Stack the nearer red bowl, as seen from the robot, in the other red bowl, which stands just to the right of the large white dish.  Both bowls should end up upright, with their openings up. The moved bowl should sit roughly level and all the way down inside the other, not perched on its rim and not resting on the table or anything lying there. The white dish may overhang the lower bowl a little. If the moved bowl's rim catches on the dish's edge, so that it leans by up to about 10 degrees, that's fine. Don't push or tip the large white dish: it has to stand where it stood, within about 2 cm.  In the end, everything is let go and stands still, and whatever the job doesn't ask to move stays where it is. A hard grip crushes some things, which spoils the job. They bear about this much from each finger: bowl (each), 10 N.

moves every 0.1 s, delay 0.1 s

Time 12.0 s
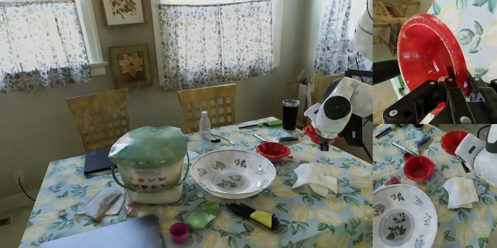C522 R628623485530566569476575439015e610494373

R450489511496491503500
R450490512495491503500
R452492512495491502500
R452496513495490502500
R451500514495490502500
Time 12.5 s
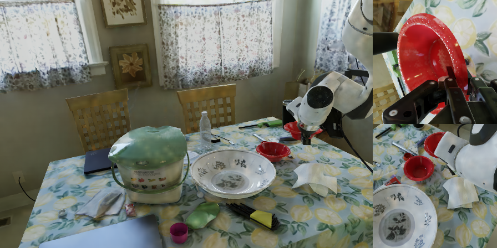C522 R611619489522569569481572434015e606495374

R452503514495491502500
R453512515495491502500
R454520514495490502500
R458524513495490502500
R468530511496492502500
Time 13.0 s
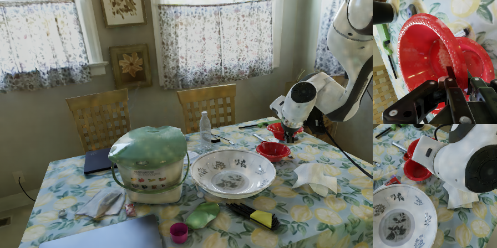C522 R595622494514573567486568428015e602498377

R477532508497495502500
R483531506498496502500
R487527504499497502500
R491519504
R494514504
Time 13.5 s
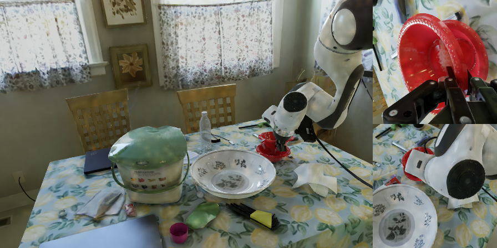C522 R590632495511575565490566426015e600504384

R495511503
R495510503
R495511502
R495511502
R495511502
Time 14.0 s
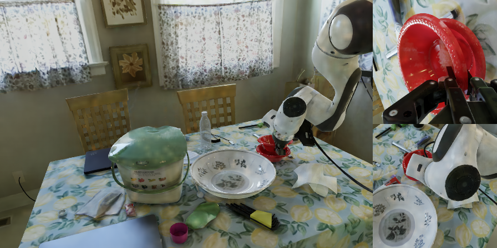C522 R590636496511575565490566426015e600507386

R495509502
R496506501
R496504501
R496502501
R496501501
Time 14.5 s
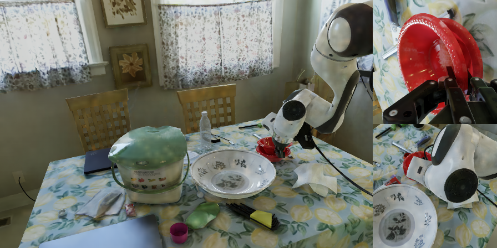C522 R590638496511575565490566426015e600508387

R495501501
R495501501
R496501501
R498501500
hold
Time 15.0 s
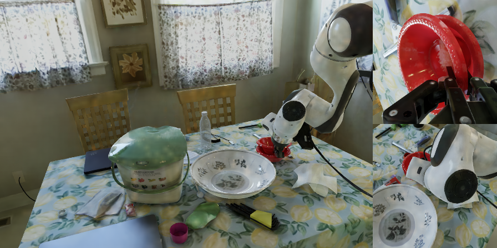C522 R588638496510575566489566426015e600508388

hold
hold
hold
R500498502500500500509
R500497503500500500509
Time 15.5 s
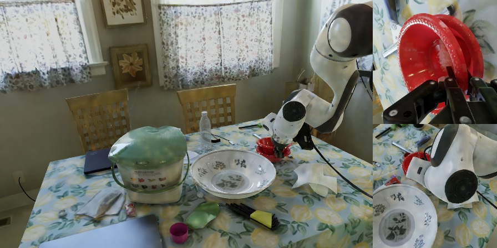C522 R588638496509575566489566426017e601509388

R500495501500500500507
R500495498
R500491493
R499486488
R499478481
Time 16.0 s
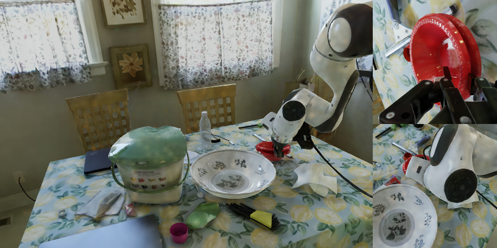C522 R588637497509574566489567427024e601507387

R498471473
R497458466498500500540
R497448461498500499540
R499440461498500499540
R500435462499500499540
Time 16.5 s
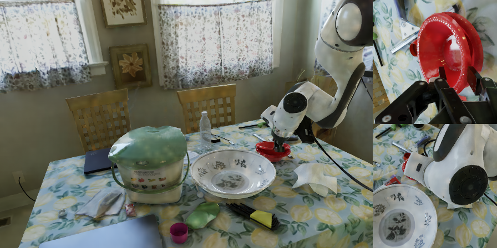C522 R586626492510574566489567427044e601501380

R501452468498500500540
R503470473498499500536
R503487478498499500527
R503496483498499500519
R501498487498499500510
